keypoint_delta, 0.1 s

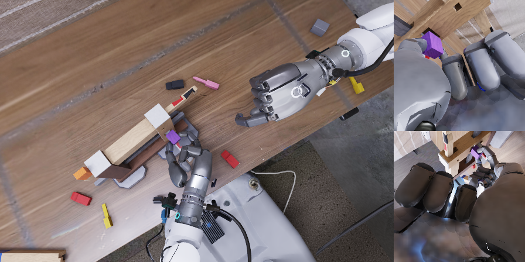R 110 538 156, -53 85 -6, 79 52 34, 32, tips -23 -143 236, -19 -179 235, -4 -138 138, 19 -142 130, 32 -145 124. L -58 648 115, -64 15 75, 75 -7 66, 22, tips -46 151 227, -45 181 229, -18 138 131, 4 142 127, 22 145 123. Camera 768, 0 98 21, 100 0 0

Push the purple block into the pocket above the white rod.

R500500500496498498503502501t500500500i500500500 L494496497491508490524504520l500500500
